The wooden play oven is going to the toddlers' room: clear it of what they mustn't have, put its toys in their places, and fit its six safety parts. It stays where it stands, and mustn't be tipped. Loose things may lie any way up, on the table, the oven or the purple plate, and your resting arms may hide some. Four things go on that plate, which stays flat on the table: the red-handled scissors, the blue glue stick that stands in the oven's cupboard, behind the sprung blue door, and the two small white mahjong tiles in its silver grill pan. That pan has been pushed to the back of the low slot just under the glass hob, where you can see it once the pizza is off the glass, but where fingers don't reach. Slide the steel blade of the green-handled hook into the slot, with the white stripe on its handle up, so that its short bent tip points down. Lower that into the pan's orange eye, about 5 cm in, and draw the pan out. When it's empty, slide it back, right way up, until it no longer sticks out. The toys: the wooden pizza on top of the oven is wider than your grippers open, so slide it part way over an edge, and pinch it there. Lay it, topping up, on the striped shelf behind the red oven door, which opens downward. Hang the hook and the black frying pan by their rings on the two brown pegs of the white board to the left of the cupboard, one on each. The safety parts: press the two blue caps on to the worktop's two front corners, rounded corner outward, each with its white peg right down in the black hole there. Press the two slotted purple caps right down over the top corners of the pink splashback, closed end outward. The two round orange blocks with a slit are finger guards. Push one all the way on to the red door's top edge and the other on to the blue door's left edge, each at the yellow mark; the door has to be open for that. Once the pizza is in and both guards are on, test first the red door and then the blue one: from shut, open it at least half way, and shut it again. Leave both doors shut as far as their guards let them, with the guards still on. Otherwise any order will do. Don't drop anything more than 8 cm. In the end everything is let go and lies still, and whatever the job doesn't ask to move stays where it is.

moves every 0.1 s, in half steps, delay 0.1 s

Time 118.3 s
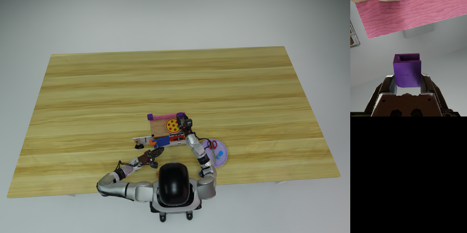C563 R508748387471489595406486470030e545769306 L485757334588482543505412452045e420739285

R529508558521536473490
R514518533513522485490
R503522514506510492490
R494514502
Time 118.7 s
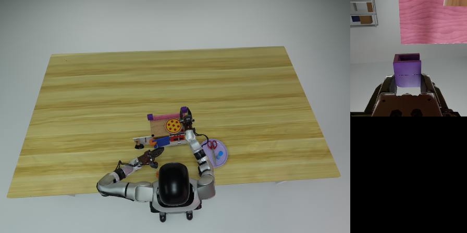C563 R513751394484483597401499484030e541767310 L485757334588482543505412452045e420739285

R492506500
R490500500
R490500500
R490498498
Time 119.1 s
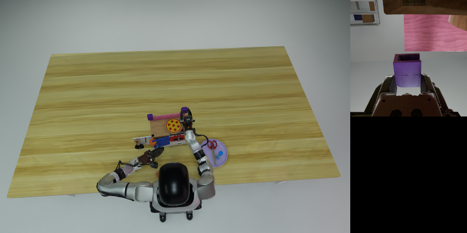C563 R513752394485483597401500485030e541767310 L485757334588482543505412452045e420739285

R490498498
R492498498
R496498500
hold
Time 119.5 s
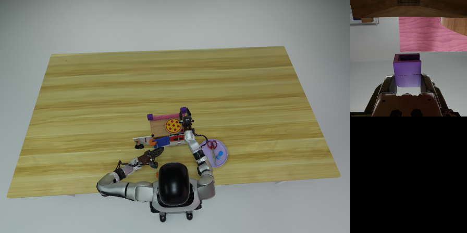C563 R512751394484483597401500484030e540767310 L485757334588482543505412452045e420739285

hold
hold
R502502500502502500490
R506504498
R508508498
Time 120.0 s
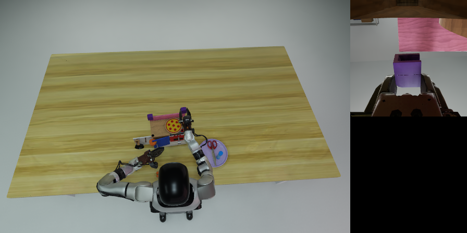C563 R512751394484482597401500484030e540768310 L485757334588482543505412452045e420739285

R510512498502502498490
R508516500
R504516500
R502518500
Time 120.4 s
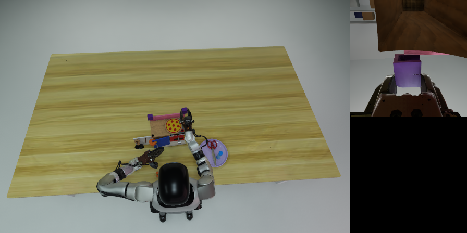C563 R513753394486481597401501486030e540768309 L485757334588482543505412452045e420739285

R500518498
R498516498
R496514498
R494510498
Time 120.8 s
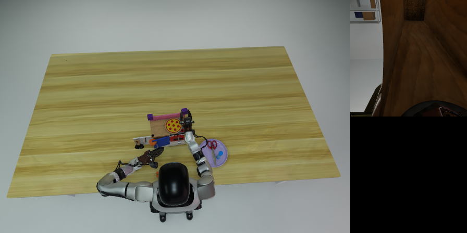C563 R513755394486481597401501486030e540768309 L485757334588482543505412452045e420739285

R492510498
R494512498
R494514500
R496514500
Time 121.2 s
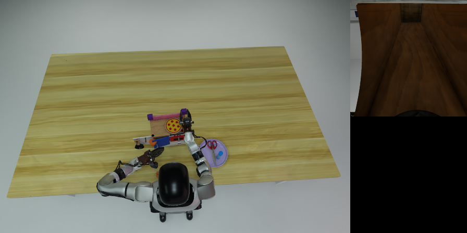C563 R512755394487480597401500486030e539769309 L485757334588482543505412452045e420739285

R496514500
R496512500
R496512500
R496510498
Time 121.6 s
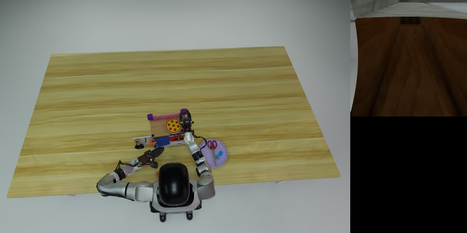C563 R512756394486480597401501486030e539769309 L485757334588482543505412452045e420739285

R498506498
R498506498
R498506498
R498506500
R500504500
R500506500
R500504500
R500504500
R500504500
R500504500
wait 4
R500510500496500500490
R502516500
R504524500494500498490
R504530502492502498490
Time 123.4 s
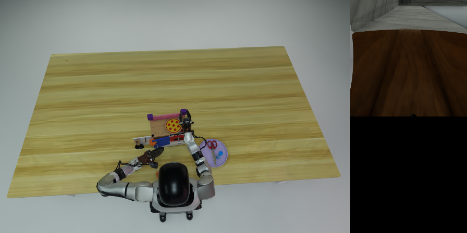C563 R512756394486479597401500485030e539769308 L485757334588482543505412452045e420739285

R504534502490502498490
R506538502488502495490
R506522502494502498490
R506522502492502498490
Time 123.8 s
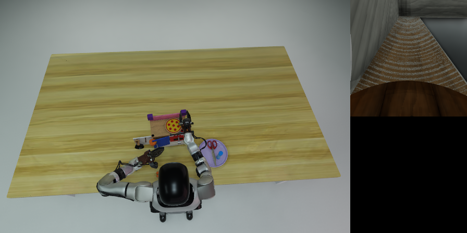C563 R512758394485481597401501485030e539769308 L485757334588482543505412452045e420739285

R506522502492502498490
R506520502492502498490
R506520502492504498490
R506520502492504498490
R506520502492502498490
R506520500492502498490
R506520502492502498490
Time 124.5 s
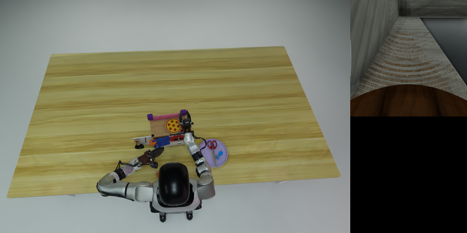C563 R512758394485481597401500485030e539769308 L485757334588482543505412452045e420739285

R506520502494502498490
R506520502494502498490
R506518500494502498490
R506518500492502498490
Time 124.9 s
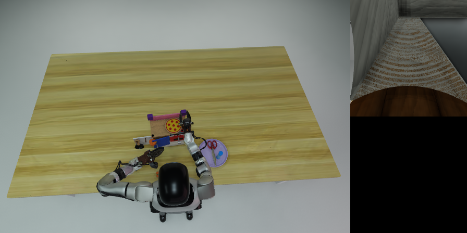C563 R512758394485481597401500485030e539769308 L485757334588482543505412452045e420739285

R506520502492504498490
R506520502492504498490
R506520502494504498490
R506518500494502498490
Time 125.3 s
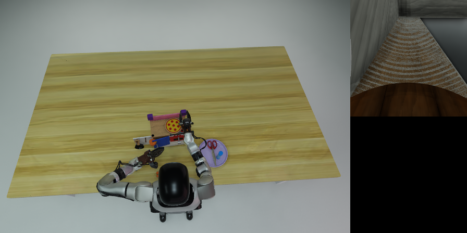C563 R512758394486481597401500485030e539769308 L485757334588482543505412452045e420739285

R506518500494502498490
R506518502494502498490
R506520502492502498490
R506510502496502498490
R504500502498502498490
R504498502500502500518
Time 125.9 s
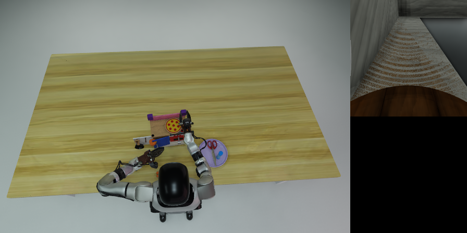C563 R512758394485481597401500485030e539769308 L485757334588482543505412452045e420739285

R504492502502502500518
R504492502502500500515
R500488500
R498488500
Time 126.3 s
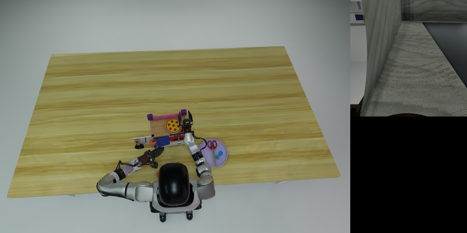C563 R512759394485483597401501485045e539769308 L485757334588482543505412452045e420739285

R500488500
R500488502
R500488502
R500488502
R500488502
R500488502
R500490500
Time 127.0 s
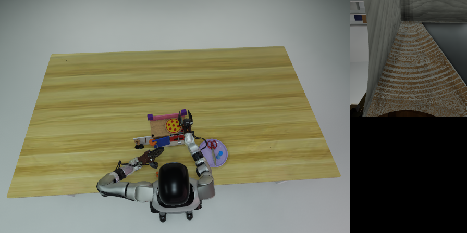C563 R512759394485483597401501485046e539769308 L485757334588482543505412452045e420739285

R500490500
R500492500
R500492500
R500494500
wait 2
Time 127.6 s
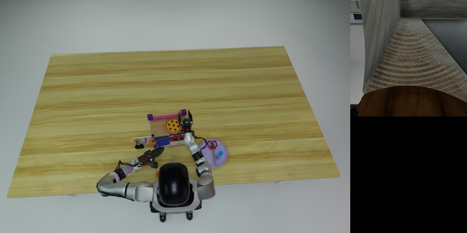C563 R512758394485482597401501485046e539769308 L485757334588482543505412452045e420739285

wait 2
R503498486
R505498474
R508504450
R505512434
R508498412500512506500
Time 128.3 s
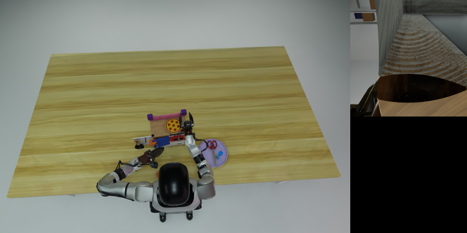C563 R514759387486482597401500485046e542772302 L485757334588482543505412452045e420739285

R509482398499526512500
R502504384490506506500
R494538378478480495500
R484568381471456487500
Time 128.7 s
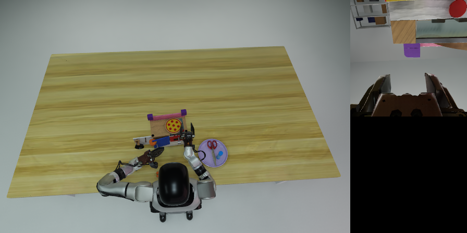C563 R517761368492487599400498491046e548775288 L485757334588482543505412452045e420739285

R471578388469444486500
R471578404471446489500
R472572415472450491500
R471562444478464495500
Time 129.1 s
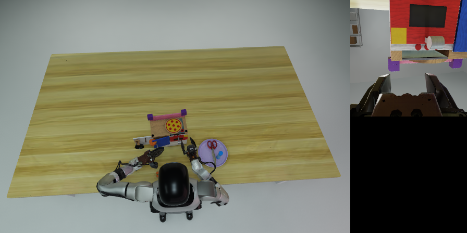C563 R513774352461506592408502461046e559772276 L485757334588482543505412452045e420739285

R472558465484474497500
R477546487488488499500
R484538497492494498500
R490524500
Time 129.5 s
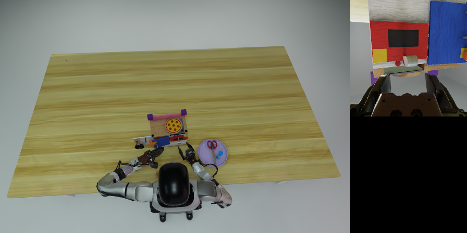C563 R508780349451511587413500451046e561770274 L485757334588482543505412452045e420739285

R496520496
R500514492
R500512492
R502512492
R502512492
R502510494
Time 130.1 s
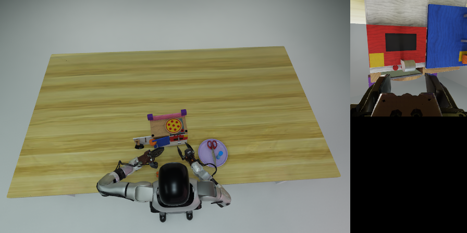C563 R508782349451512586413500451046e560771275 L485757334588482543505412452045e420739285

R500508496
R500506498
hold
hold
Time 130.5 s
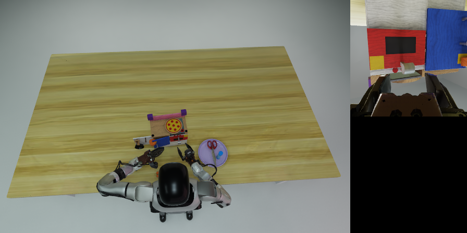C563 R508782348451513586413500450046e560771275 L485757334588482543505412452045e420739285

hold
R494502510
R489502521
R482504533
R480510537
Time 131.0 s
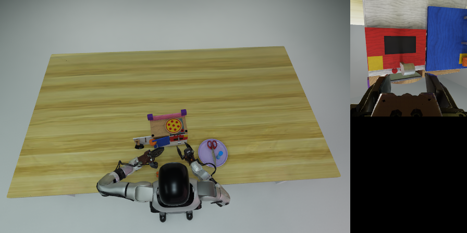C563 R506782351451512586413501450046e558772277 L485757334588482543505412452045e420739285

R483510529
R489510521
R494506510
R496502506
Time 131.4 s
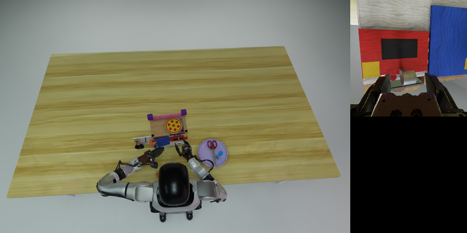C563 R504784356451513586413501451046e556774281 L485757334588482543505412452045e420739285

R498498502500500502480
R498498502500500502480
R498496502500500502488
R498496502
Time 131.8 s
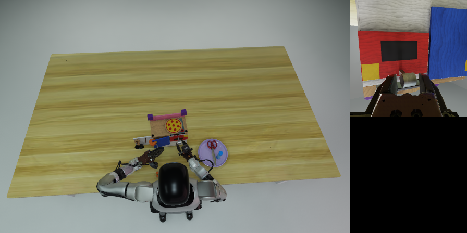C563 R504784355451514586413501451027e556774281 L485757334588482543505412452045e420739285

hold
hold
hold
R500498502500500500483
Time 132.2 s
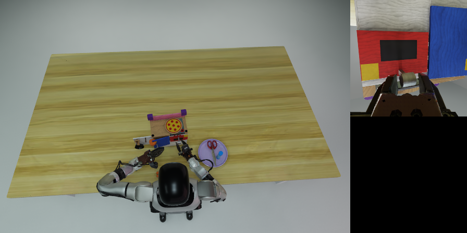C563 R504784356451513586413500450027e556774281 L485757334588482543505412452045e420739285

R500498502500500500483
R500500500500500500490
R500500500500500500491
R500500500500500500491
R503508488
R503514476
